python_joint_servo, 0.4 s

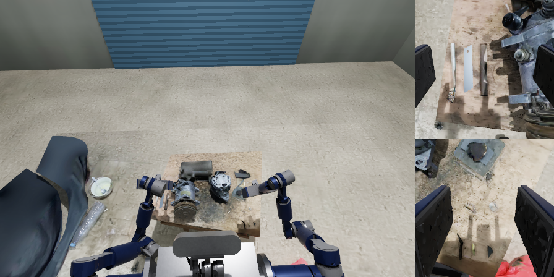R joints -57 81 81 -123 19 131 11, 439 -256 194, 37 7 -93, 18 -98 0, 42. L joints -117 -110 121 -113 18 121 -18, 502 228 198, 46 -4 -89, -9 -100 1, 69. Camera -119 6 1230, 68 -3 -73, -5 -100 0
right.servo_j([-0.994, 1.410, 1.407, -2.151, 0.339, 2.278, 0.195])
right.gripper.move(0.042)
left.servo_j([-2.037, -1.928, 2.115, -1.976, 0.320, 2.111, -0.322])
left.gripper.move(0.069)

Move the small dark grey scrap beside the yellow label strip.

right.servo_j([-0.973, 1.418, 1.408, -2.148, 0.333, 2.277, 0.197])
left.gripper.move(0.070)
